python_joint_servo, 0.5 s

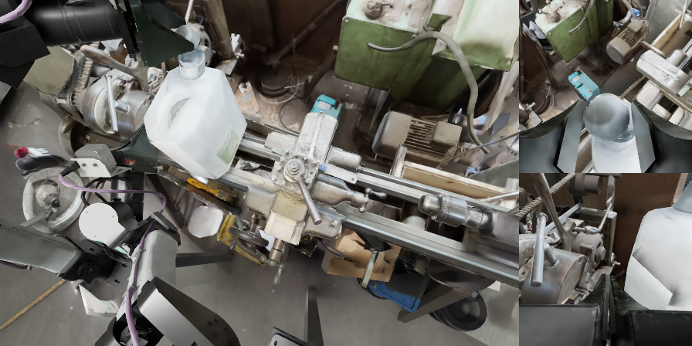R joints 69 126 76 70 50 -17, 328 189 214, 93 29 22, 29 -96 2, 0. L joints -10 103 109 -31 35 18, 480 107 332, 63 -69 -36, -75 -66 -4, 50. Camera 222 -195 648, 21 26 -94, 36 -92 -18
right.servo_j([1.200, 2.198, 1.330, 1.220, 0.868, -0.294])
right.gripper.move(0.000)
left.servo_j([-0.174, 1.802, 1.896, -0.546, 0.609, 0.318])
left.gripper.move(0.050)

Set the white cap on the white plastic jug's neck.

right.servo_j([1.200, 2.199, 1.330, 1.220, 0.868, -0.294])
left.servo_j([-0.180, 1.826, 1.970, -0.655, 0.606, 0.309])
left.gripper.move(0.007)
